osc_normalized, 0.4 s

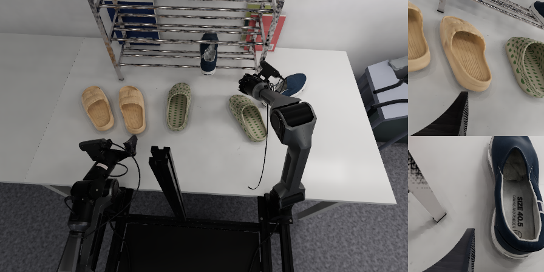R 455 -282 104, 50 -51 -70, -72 -69 -1, 87. L 167 266 139, 91 -15 -38, 0 -93 36, 100. Camera -200 -24 892, 47 0 -88, 4 -100 2

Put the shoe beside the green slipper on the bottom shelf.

[0.000, 0.012, -0.001, 0.000, 0.000, 0.000, -0.76, 0.000, 0.000, 0.000, 0.000, 0.000, 0.000, -1.00]
